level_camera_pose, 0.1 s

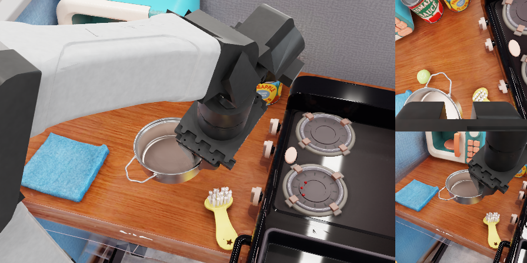R 2 548 442, -1 89 46, 82 27 -51, 5. Camera 659, 0 74 67, 100 0 0
R500637360499589546582527449005

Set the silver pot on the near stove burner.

R507634360501587549581528449000
